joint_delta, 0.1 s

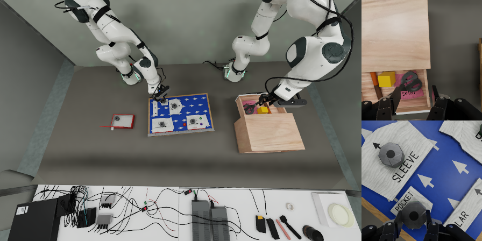R joints 15 -4 33 -146 -1 154 7, 335 -153 163, 16 12 -98, 69 -73 2, 39. L joints -20 -12 16 -115 3 104 -5, 502 504 396, 0 0 -100, 0 -100 0, 53. Camera 833 38 1054, -33 -4 -94, 0 100 -4

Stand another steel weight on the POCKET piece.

R497522500506486520515514 L500500500500500500500499
